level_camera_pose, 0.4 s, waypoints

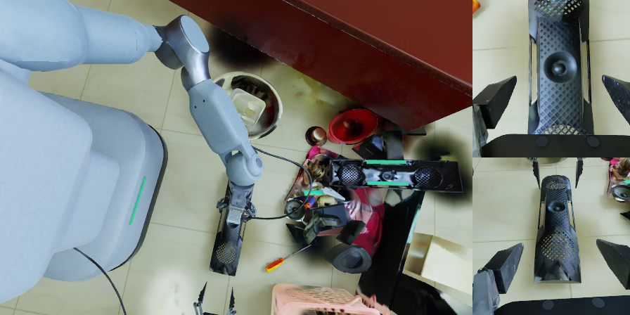R -56 809 -258, 15 60 79, 98 -2 -17, 83. L -8 887 -51, -10 86 -50, -98 1 21, 92. Camera 1002, 0 98 19, 100 0 0
R486702186515560579598498483083 L498722237490586450402501521092

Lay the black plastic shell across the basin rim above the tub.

R486702186515560579598498483082 L498729238489587451402500521092
